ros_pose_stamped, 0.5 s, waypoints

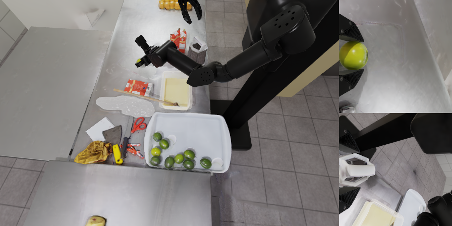R 286 -178 276, -46 62 -64, 81 59 -1, 61. L 631 -63 43, 57 -42 -71, -59 -81 1, 50. Camera 366 705 857, 4 -44 -90, -100 -7 -1
right_pose: {position: {x: 0.2859, y: -0.1782, z: 0.2756}, orientation: {x: -0.412, y: -0.806, z: -0.188, w: 0.382}}
right_gripper: {position: 0.0615}
left_pose: {position: {x: 0.6308, y: -0.0632, z: 0.0427}, orientation: {x: 0.879, y: -0.284, z: 0.363, w: 0.120}}
left_gripper: {position: 0.0500}

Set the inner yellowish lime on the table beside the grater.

right_pose: {position: {x: 0.2861, y: -0.1784, z: 0.2755}, orientation: {x: -0.412, y: -0.806, z: -0.188, w: 0.382}}
left_pose: {position: {x: 0.6308, y: -0.0644, z: 0.0233}, orientation: {x: 0.879, y: -0.282, z: 0.364, w: 0.123}}
left_gripper: {position: 0.0379}
